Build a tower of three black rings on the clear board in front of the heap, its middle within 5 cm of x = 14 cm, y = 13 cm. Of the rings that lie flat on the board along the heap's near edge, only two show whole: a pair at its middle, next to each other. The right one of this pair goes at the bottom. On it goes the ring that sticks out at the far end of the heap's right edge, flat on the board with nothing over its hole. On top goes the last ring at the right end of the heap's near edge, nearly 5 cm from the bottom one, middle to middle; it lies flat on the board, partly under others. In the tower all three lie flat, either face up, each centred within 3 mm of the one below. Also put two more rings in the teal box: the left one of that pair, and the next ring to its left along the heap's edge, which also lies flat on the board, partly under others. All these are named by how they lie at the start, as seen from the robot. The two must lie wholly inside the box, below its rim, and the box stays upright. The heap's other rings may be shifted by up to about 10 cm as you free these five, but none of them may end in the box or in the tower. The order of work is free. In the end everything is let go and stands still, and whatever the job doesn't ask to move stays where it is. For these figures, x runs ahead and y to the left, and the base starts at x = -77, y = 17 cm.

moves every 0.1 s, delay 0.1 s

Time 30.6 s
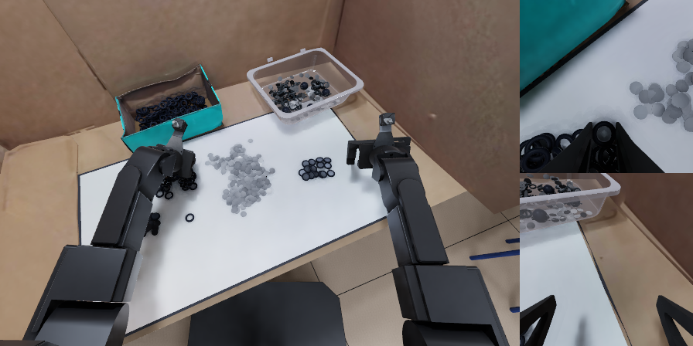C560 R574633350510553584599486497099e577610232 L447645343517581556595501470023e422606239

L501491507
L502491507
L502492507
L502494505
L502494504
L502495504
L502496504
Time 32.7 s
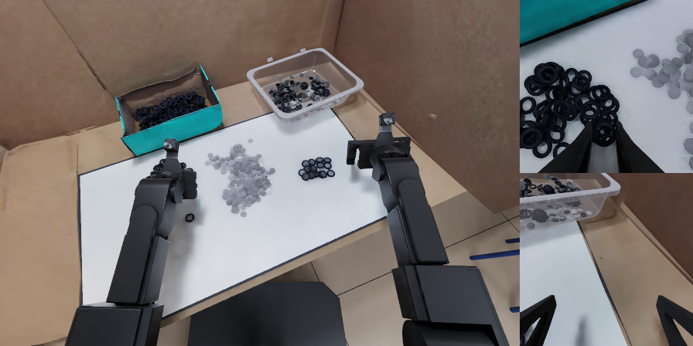C560 R574633350510553584599486497099e577610232 L447642324497579561600502503023e436611218

L507505468499491498500
L502504473500490499500
L504505474499491499500
L505506477498493500500e506497482
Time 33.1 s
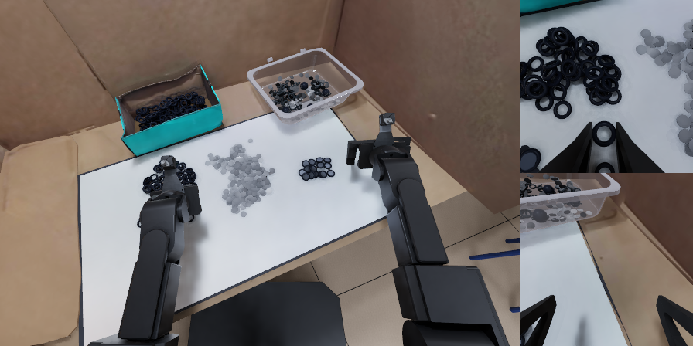C560 R574633350510553584599486497099e577610232 L449642312489579560598500518023e444611207

L504505482499495500500e499497486
L507504489
L504507489
L503508490
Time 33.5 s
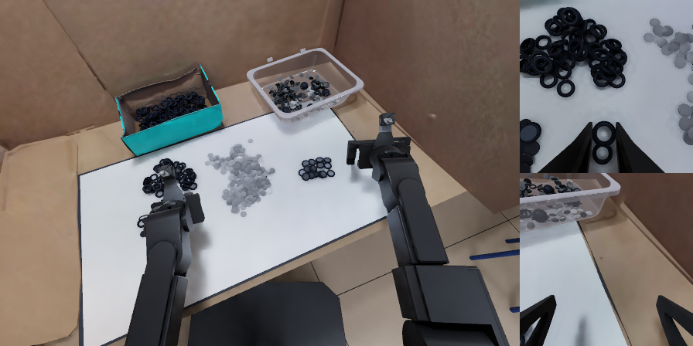C560 R574633350510553584599486497099e577610232 L449643309486579560597499524023e446610203

L504510488e490497492
L505510488e489497493
L505511488498503500500
L505511488
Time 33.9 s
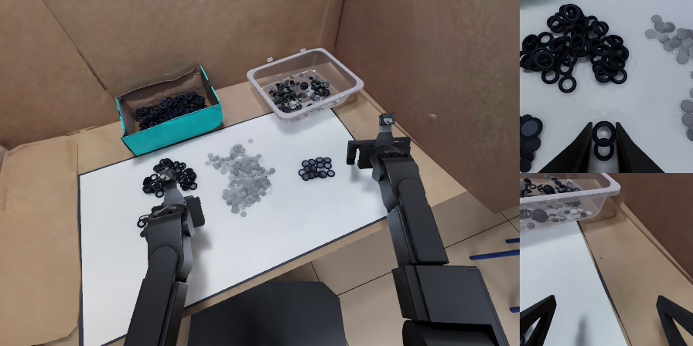C560 R574633350510553584599486497099e577610232 L449644307485578560597500524023e444610202

L504510490
L504507493
L504506494
L504506494
L504507494
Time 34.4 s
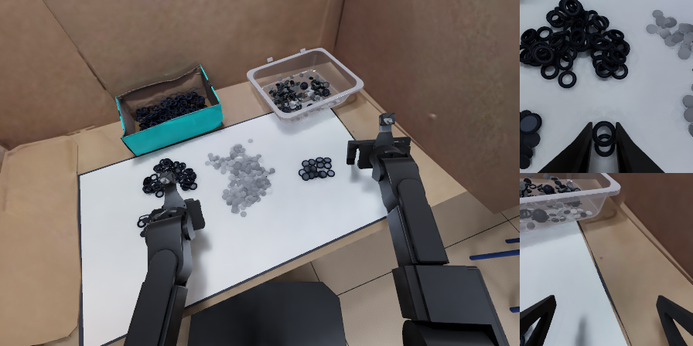C560 R574633350510553584599486497099e577610232 L450645306485578560597500524023e444609201

L502506494
L501504496
L501503498
hold
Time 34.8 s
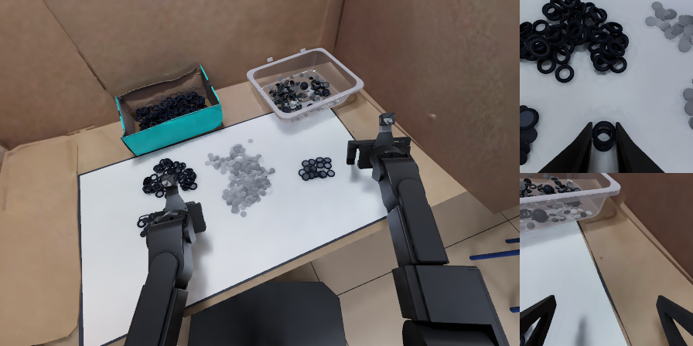C560 R574633350510553584599486497099e577610232 L450646304486579559597500523023e443609200

hold
hold
hold
L501502498
L501504496
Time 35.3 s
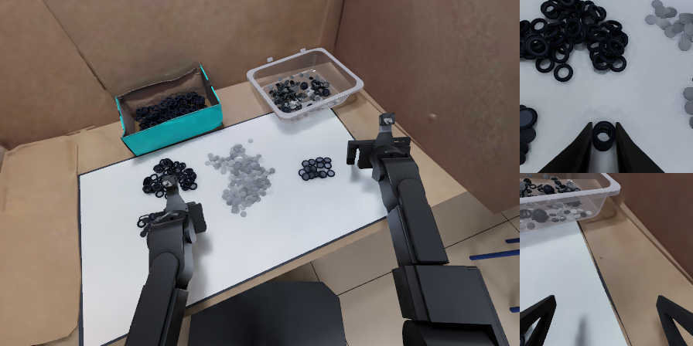C560 R574633350510553584599486497099e577610232 L450646304486579560597500523023e443609199

L502506493
L502505494
L502504496
L502503498e493500501
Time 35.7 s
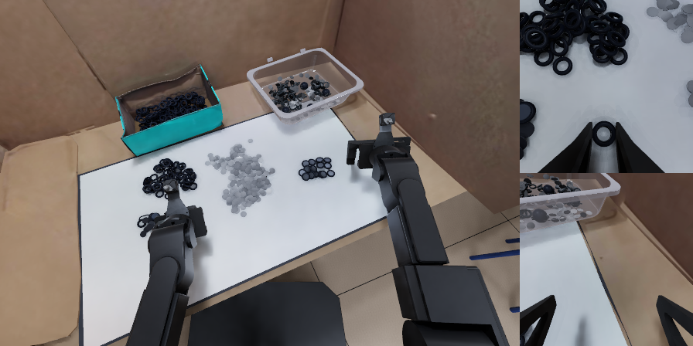C560 R574633350510553584599486497099e577610232 L451648303486579559597500523023e443609198

L502502498e493500501
hold
hold
hold
